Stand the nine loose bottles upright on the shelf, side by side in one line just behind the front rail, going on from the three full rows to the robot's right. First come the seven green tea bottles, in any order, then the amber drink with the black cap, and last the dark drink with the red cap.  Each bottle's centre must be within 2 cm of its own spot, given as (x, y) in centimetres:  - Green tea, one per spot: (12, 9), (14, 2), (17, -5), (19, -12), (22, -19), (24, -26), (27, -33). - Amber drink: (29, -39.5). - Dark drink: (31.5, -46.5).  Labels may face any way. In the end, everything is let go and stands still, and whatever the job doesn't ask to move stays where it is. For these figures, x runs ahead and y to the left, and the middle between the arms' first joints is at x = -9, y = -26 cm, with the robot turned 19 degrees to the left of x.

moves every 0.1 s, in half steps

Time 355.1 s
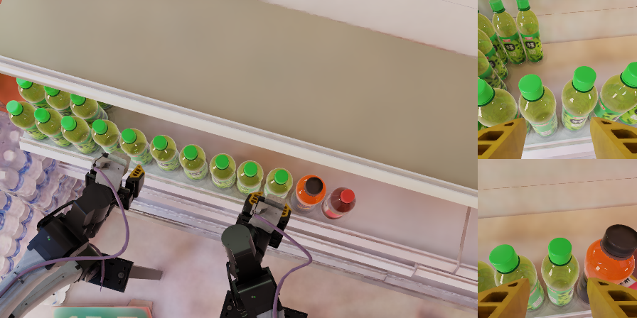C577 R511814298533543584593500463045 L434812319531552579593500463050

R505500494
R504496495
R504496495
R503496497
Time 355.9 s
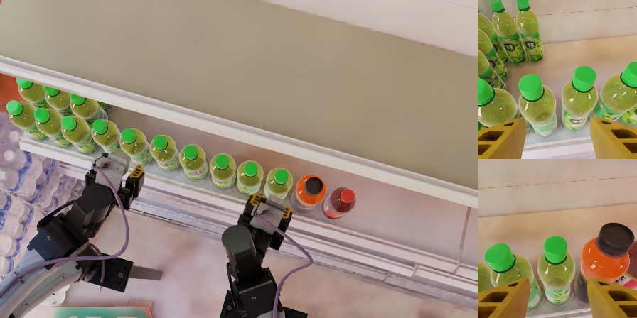C577 R512814297535543583592499462045 L434812319531552579593500463050

hold
hold
hold
hold
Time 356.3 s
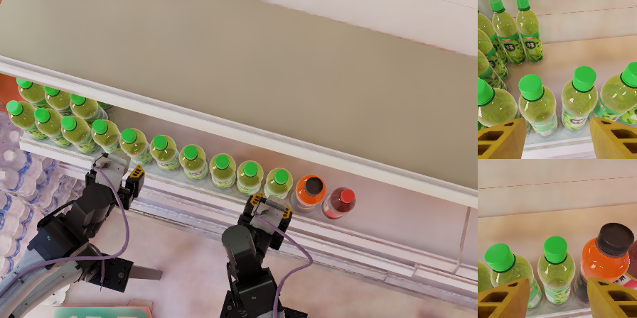C577 R512814297535543583592499462045 L434812319531552579593500463050

hold
hold
hold
hold
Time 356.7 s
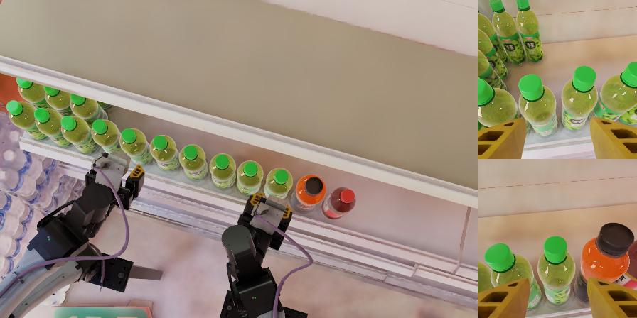C577 R512814297535543583592499462045 L434812319531552579593500463050

hold
hold
hold
hold
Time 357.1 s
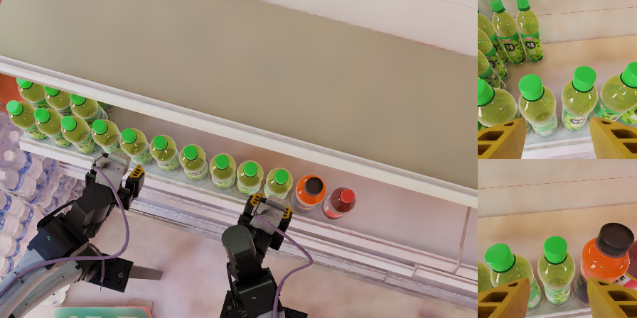C577 R512814297535543583592499462045 L434812319531552579593500463050

done
